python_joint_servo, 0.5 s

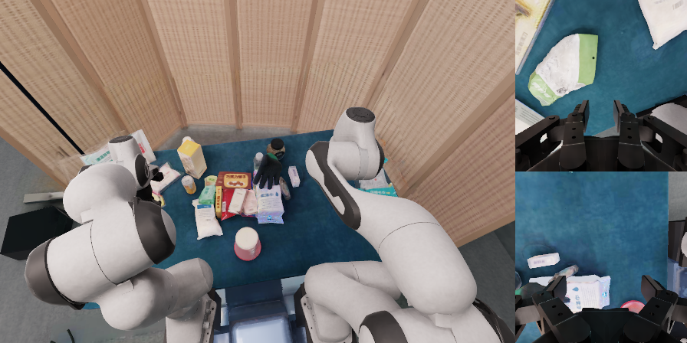R joints 0 -41 -1 -152 0 112 45, 335 -251 322, 1 2 -100, -100 0 -1, 85. L joints 23 -12 -1 -149 7 117 -5, 299 398 180, -36 -2 -93, -35 -93 15, 30. Camera -126 16 1117, 54 -3 -84, -5 -100 0
right.servo_j([0.006, -0.715, -0.014, -2.659, 0.009, 1.960, 0.777])
right.gripper.move(0.085)
left.servo_j([0.405, -0.210, -0.016, -2.603, 0.128, 2.043, -0.091])
left.gripper.move(0.030)

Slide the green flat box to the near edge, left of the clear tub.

left.servo_j([0.499, 0.068, 0.021, -2.452, 0.218, 2.051, -0.510])
